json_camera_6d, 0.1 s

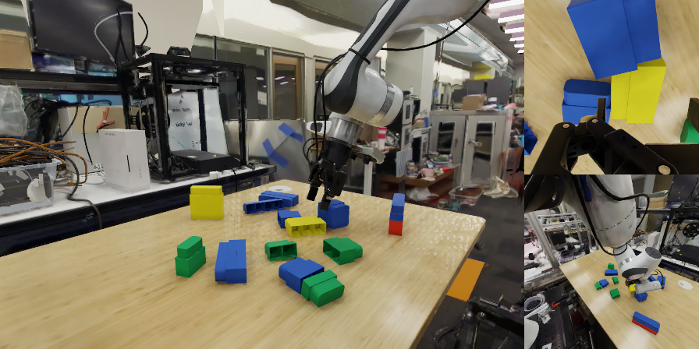R 141 75 767, -31 94 13, 22 20 -95, 78. Camera 316, -1 -98 -21
{"arm": {"position": [0.141, 0.075, 0.767], "rotation": [0.924, 0.269, 0.272, 0.221, 0.204, -0.954], "gripper": 0.078}}

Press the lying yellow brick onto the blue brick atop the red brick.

{"arm": {"position": [0.133, 0.102, 0.779], "rotation": [0.923, 0.271, 0.274, 0.224, 0.201, -0.953], "gripper": 0.079}}
